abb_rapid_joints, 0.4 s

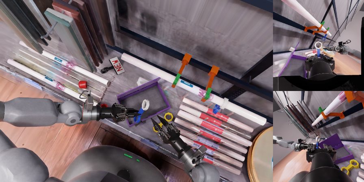R joints -72 50 15 113 55 -26 -31, 378 -14 298, 42 89 -18, 69 -44 -57, 39. L joints 20 -16 62 -113 -81 -17 17, 373 69 267, 48 -84 -26, -68 -54 49, 16. Camera 181 -19 1291, 26 13 -96, 45 -89 0
T_ROB_R: MoveAbsJ [-72.1,50.4,14.8,113.5,54.8,-26.4,-31.4], vmax, fine, tool0;
T_ROB_R: g_MoveTo 39.5;
T_ROB_L: MoveAbsJ [19.8,-15.9,61.5,-112.9,-80.6,-16.9,16.5], vmax, fine, tool0;
T_ROB_L: g_MoveTo 15.6;

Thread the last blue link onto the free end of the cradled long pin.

T_ROB_R: MoveAbsJ [-70.6,51.9,9.9,112.9,58.0,-26.6,-27.5], vmax, fine, tool0;
T_ROB_L: g_MoveTo 0.0;
